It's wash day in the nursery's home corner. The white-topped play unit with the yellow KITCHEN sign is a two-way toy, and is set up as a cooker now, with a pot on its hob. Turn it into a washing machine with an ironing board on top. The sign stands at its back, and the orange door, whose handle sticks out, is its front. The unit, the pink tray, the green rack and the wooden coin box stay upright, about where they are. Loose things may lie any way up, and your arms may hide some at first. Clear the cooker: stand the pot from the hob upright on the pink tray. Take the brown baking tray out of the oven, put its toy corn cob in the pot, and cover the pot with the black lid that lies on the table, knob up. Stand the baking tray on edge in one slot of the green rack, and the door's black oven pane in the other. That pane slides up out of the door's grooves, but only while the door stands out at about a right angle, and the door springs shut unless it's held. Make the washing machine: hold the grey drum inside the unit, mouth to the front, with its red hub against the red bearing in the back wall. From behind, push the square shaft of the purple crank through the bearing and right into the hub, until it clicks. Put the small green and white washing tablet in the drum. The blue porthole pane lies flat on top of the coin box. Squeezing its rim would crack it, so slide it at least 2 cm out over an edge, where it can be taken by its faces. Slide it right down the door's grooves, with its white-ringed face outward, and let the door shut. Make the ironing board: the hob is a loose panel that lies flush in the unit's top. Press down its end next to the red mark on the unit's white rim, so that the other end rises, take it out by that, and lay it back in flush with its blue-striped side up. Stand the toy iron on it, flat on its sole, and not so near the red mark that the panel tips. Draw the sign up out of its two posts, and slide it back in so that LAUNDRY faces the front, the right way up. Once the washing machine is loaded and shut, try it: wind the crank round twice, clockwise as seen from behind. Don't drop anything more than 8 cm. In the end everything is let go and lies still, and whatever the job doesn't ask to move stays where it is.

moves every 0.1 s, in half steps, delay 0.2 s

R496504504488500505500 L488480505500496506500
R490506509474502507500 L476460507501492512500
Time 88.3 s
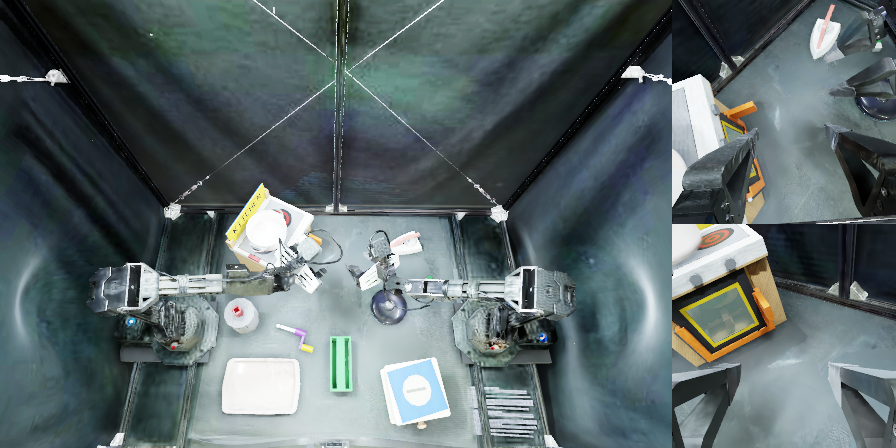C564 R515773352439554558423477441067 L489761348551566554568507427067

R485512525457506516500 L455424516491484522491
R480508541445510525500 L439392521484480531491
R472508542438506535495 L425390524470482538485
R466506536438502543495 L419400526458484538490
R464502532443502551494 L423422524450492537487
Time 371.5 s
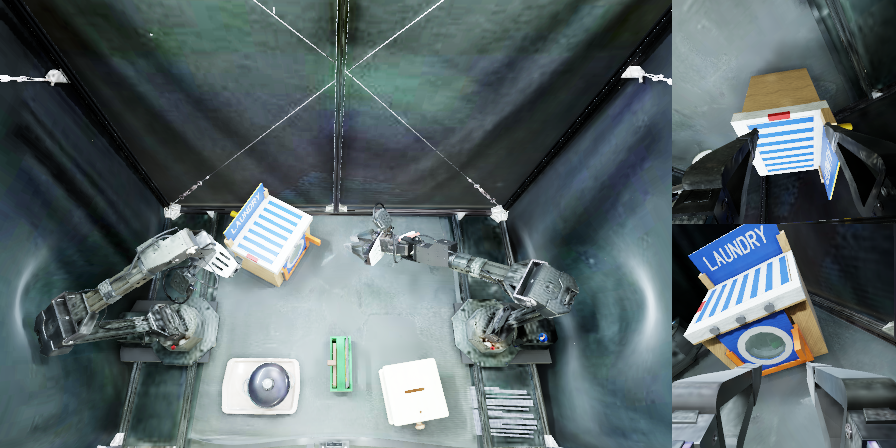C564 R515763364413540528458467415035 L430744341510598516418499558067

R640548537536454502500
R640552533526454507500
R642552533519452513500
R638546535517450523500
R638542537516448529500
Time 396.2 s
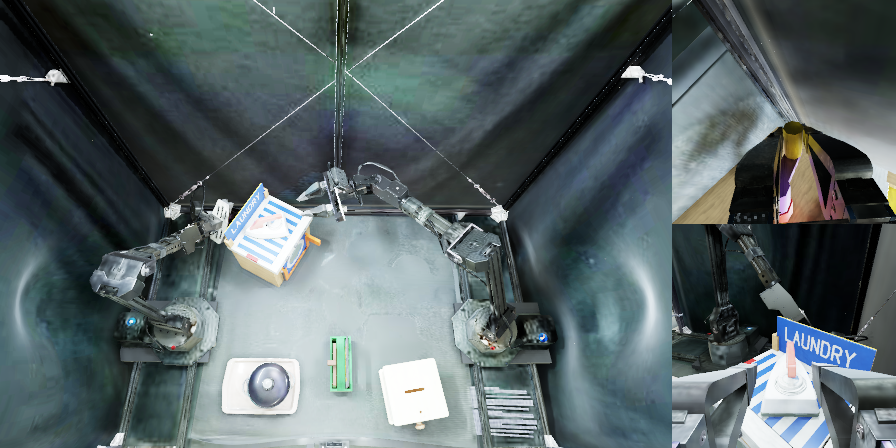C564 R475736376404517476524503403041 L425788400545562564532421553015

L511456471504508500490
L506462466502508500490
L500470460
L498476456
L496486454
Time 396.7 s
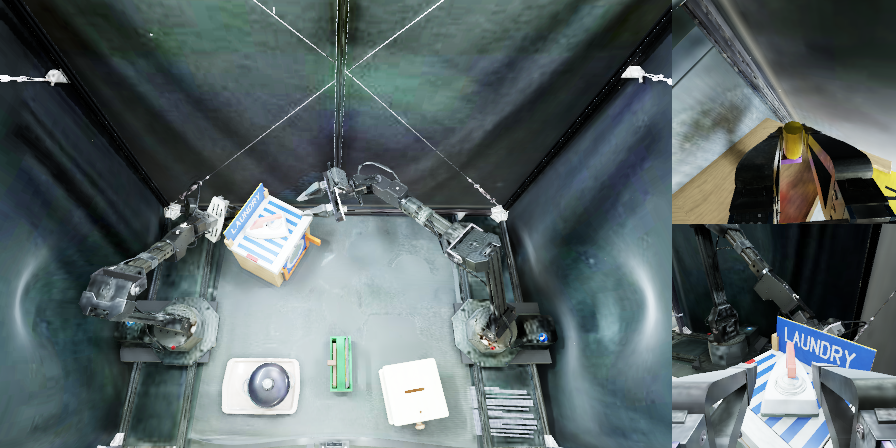C564 R475736376404517476524503403041 L423780396545561565533421552015

L498492454500506498490
L500494464502506498490
L502500470502506498490
L505502474502506498490
L507502476500506498490
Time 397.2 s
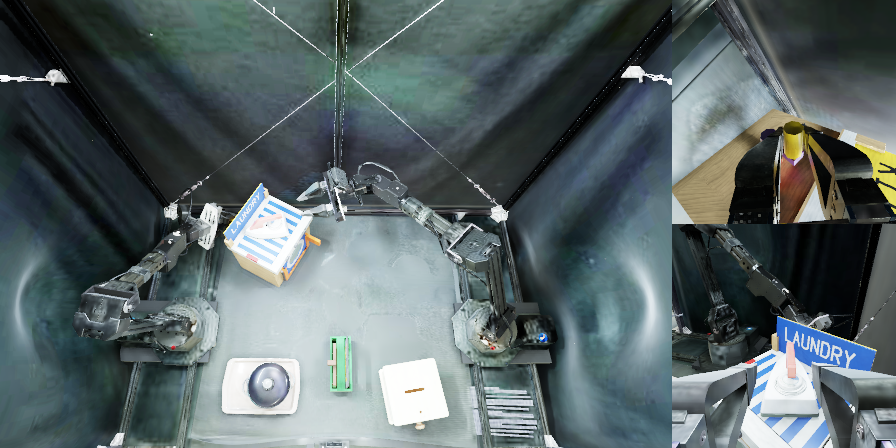C564 R475736376404517476524503403041 L420779390545561565533421552015

L507504476500506498490
L507504478500506498490
L507504480502506498490
L507506480502508498490
L507504482502506498490
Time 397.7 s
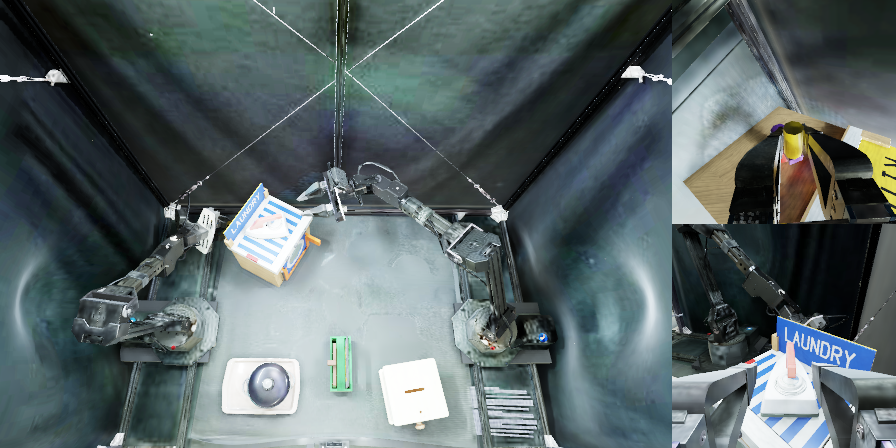C564 R475736376404517476524503403041 L418780387545561565532421552015

L509502483500506498490
L511500487
L509500489
L509500489
L500500500500500500490
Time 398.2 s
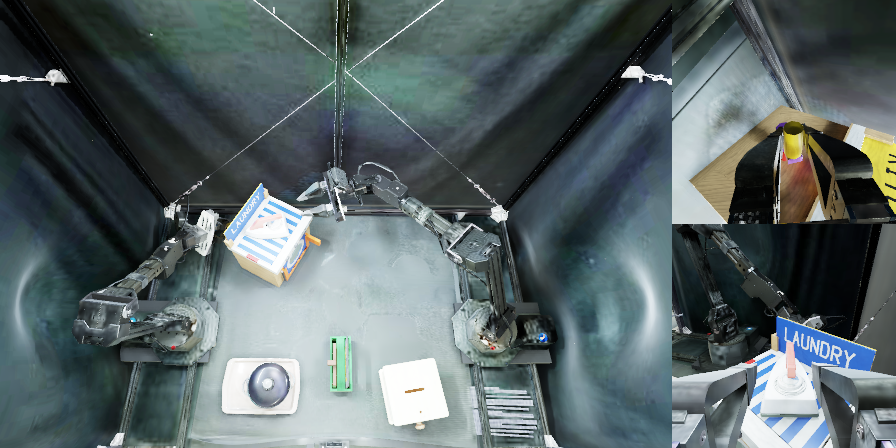C564 R475736376404517476524503403041 L418781386546561565533421551015

L500500500
hold
hold
hold
hold
hold
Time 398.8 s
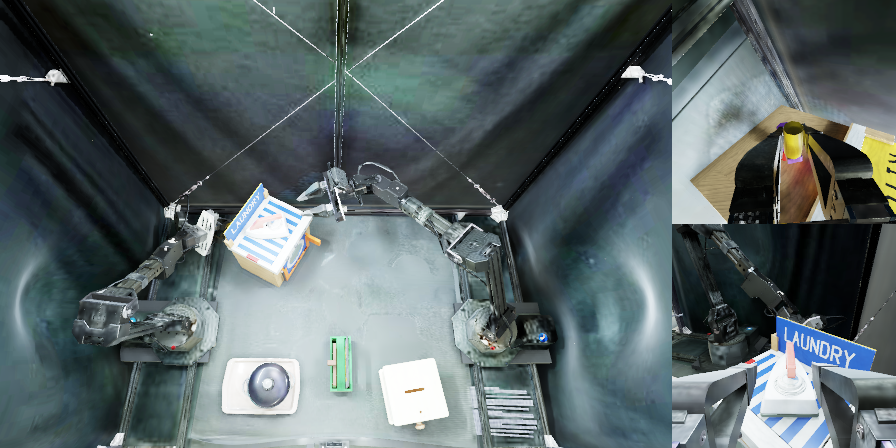C564 R475736376404517476524503403041 L418781386546561565533421551015

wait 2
L500498500500500500514
L500498500500500500506
L500498500500500500524
L500498500500500500518
L500498500500500500511
hold
L491488490
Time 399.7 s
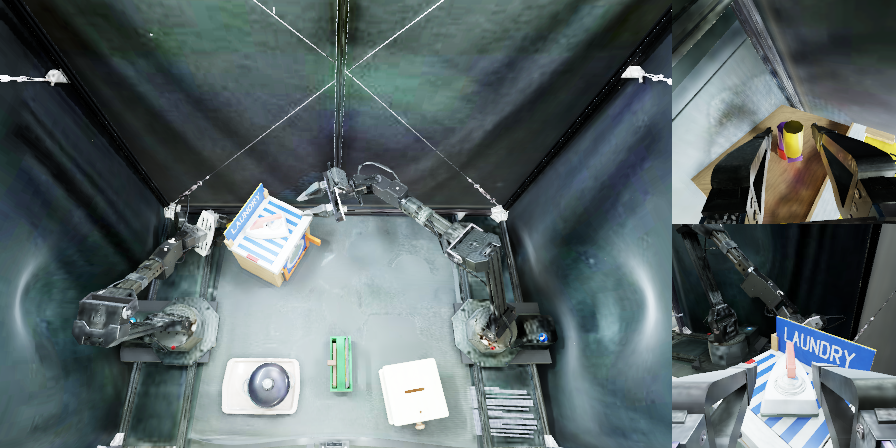C564 R475736376404517476524503403041 L418781385546561565533421551040

L485478481
L473460473
L462450472
L467452482
L474456497
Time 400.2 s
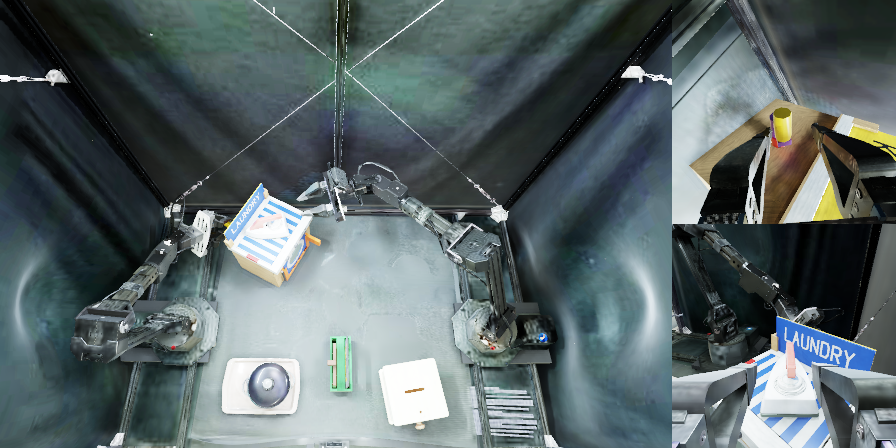C564 R475736376404517476524503403041 L416774381547560564532420551040

L482472505
L488488507
L490496507
L492496508
L492498506
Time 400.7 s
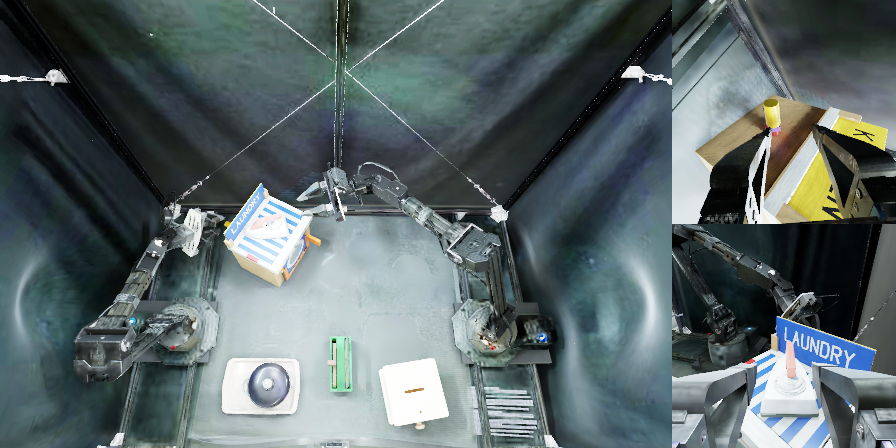C564 R475736376404517476524503403041 L414769380547561564534421551040

L492498508
L492498508
L492498508
L492498506
L492500506
L492498508
L492498508
L492498506
L492498506
L492498506
L492498506
L492498506
L492498506
L492498506
L492498506
L492498508
L492498506
L494500506
L494500506
L494500506
L494500506
L496500504
L494500506
L494500506
L494500506
L494500506
L494500506
L496500504
hold
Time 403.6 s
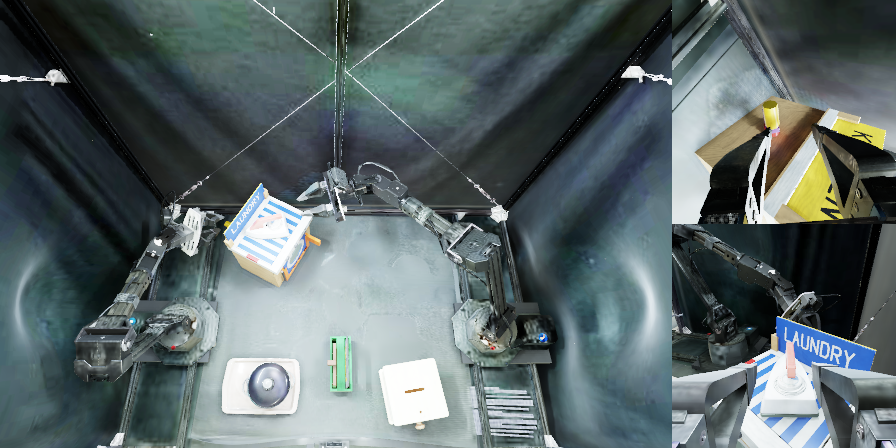C564 R475736376404517476524503403041 L413768381547561564534421551040

hold
hold
hold
hold
hold
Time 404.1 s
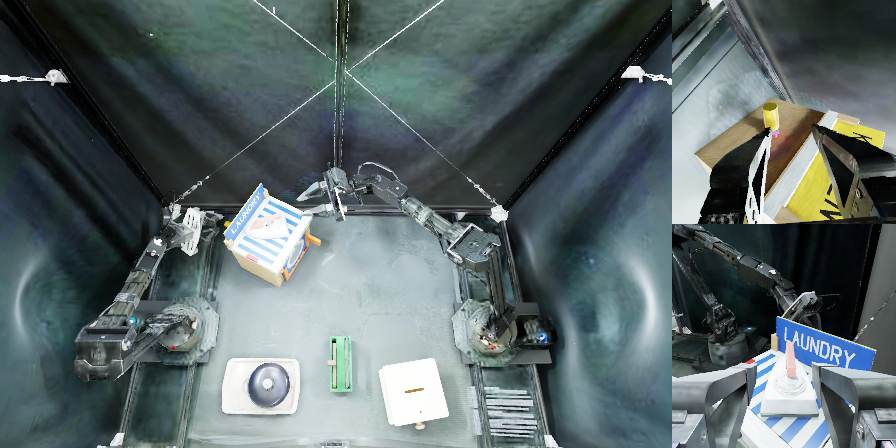C564 R475736376404517476524503403041 L413768381546561564533421551040

done
